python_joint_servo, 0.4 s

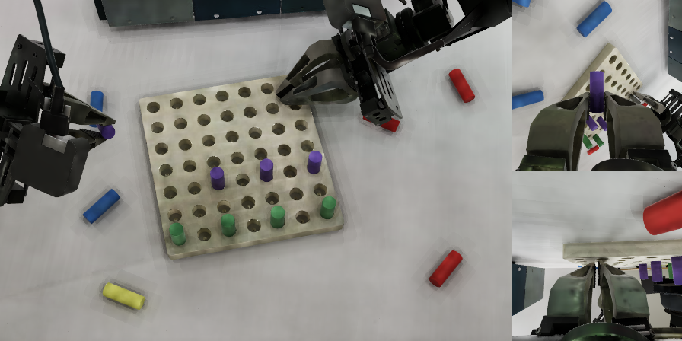R joints 9 49 4 68 64 -139, 401 -31 28, -17 82 -55, -98 -18 3, 2. L joints 0 17 49 89 -36 25, 337 163 70, 33 -59 -74, 73 -34 59, 12. Camera -1 5 702, 42 0 -91, 0 -100 0
right.servo_j([0.158, 0.854, 0.063, 1.189, 1.124, -2.418])
right.gripper.move(0.002)
left.servo_j([0.001, 0.304, 0.861, 1.548, -0.635, 0.444])
left.gripper.move(0.012)

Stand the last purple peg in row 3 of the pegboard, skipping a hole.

right.servo_j([0.170, 0.870, 0.064, 1.165, 1.095, -2.417])
right.gripper.move(0.001)
left.servo_j([-0.003, 0.305, 0.893, 1.543, -0.713, 0.272])
left.gripper.move(0.000)
